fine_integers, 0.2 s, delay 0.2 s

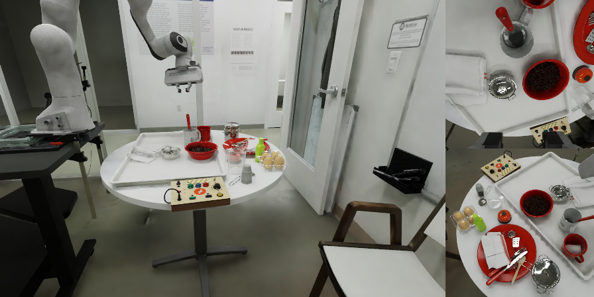R 466 158 316, -8 -48 -87, 93 -35 11, 30. Camera 441 -1025 441, 18 92 -35, 98 -19 0
46645,15808,31644,22615,15245,-4930,2962

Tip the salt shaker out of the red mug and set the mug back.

50071,19597,27666,19576,17731,-5784,3077
